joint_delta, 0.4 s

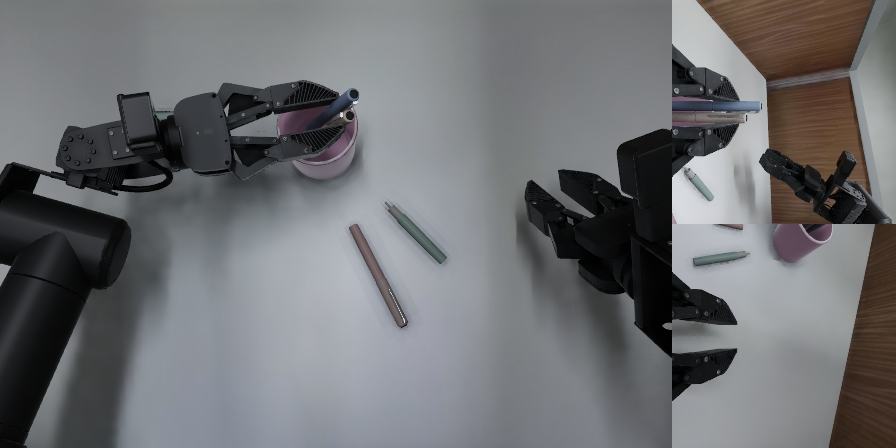R joints 0 -41 10 -126 -69 67 -32, 426 -203 93, 56 21 -80, 34 -94 0, 32. L joints -27 24 -33 -57 22 -25 -62, 495 42 135, 21 -97 -12, -97 -20 -13, 29. Camera 301 14 702, 14 4 -99, 0 -100 -4

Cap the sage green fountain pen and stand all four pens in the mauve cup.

R500500500500500500500499 L484481499569497459480471
